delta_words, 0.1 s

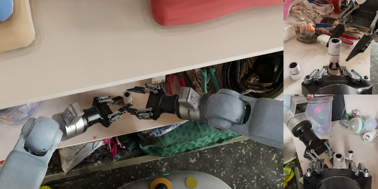R -44 923 256, -84 50 23, 27 1 96, 55. L -43 986 265, 71 55 44, 53 -1 -85, 27. Camera 1003, 0 96 28, 100 0 0

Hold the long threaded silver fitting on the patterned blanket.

R right 4 down 1 away 10 tipaway 1 ccw 12 open 1 L right 0 close 27
